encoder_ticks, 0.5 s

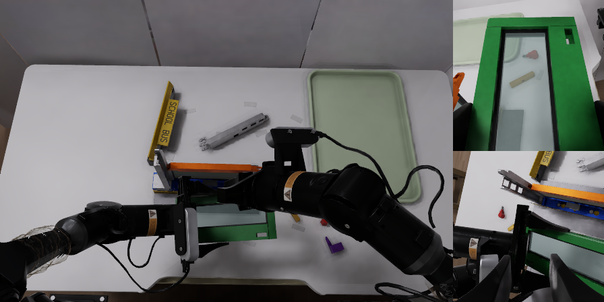R joints 50 75 -73 9 53 36, 214 -21 326, 30 57 -77, 27 -82 -50, 29. L joints -32 91 -26 67 -47 -20, 193 11 165, 14 -89 -43, -99 -7 -15, 93. Camera 32 2 929, 37 0 -93, 2 -100 1
2613,2904,1222,2148,2649,2455,29,1688,3079,1747,2810,1509,1815,93

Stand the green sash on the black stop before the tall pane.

2547,2812,1211,2168,2657,2591,28,1777,2935,1718,2789,1500,1639,51
